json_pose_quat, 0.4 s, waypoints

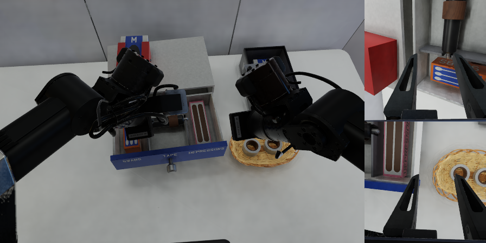R 301 -151 189, 49 14 -86, 17 -98 -7, 42. L 343 51 180, 48 -23 -85, -88 -12 -47, 43. Camera 43 -8 686, 47 -2 -88, -5 -100 0
{"right": {"position": [0.301, -0.151, 0.189], "rotation": [0.054, -0.962, -0.073, -0.258], "gripper": 0.042}, "left": {"position": [0.343, 0.051, 0.180], "rotation": [0.084, -0.698, 0.660, -0.265], "gripper": 0.043}}

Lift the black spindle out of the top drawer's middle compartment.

{"right": {"position": [0.298, -0.162, 0.192], "rotation": [0.060, -0.961, -0.076, -0.259]}, "left": {"position": [0.339, 0.040, 0.179], "rotation": [0.084, -0.685, 0.674, -0.262], "gripper": 0.041}}
